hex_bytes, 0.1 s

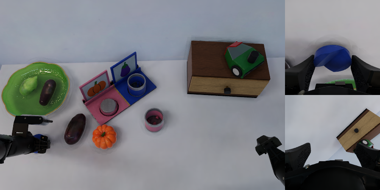R 325 660 193, 9 75 66, -64 -47 61, 98. L -372 830 292, 5 92 38, -100 3 7, 64. Camera 855, -2 87 49, 100 2 0

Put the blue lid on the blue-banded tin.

8008008008008008000137DF8007B87FA802803870
